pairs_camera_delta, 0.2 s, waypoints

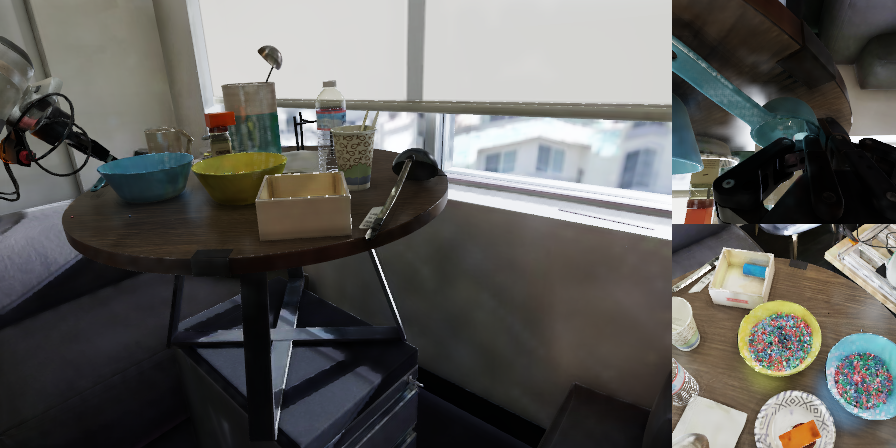R -508 -140 934, 52 44 73, -72 -23 65, 8. Camera 233, -5 -93 -37

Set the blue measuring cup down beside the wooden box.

position x=+1 y=-51 z=-22 rotation rx=-0.6 ry=+1.1 rz=+0.8 grip=-8
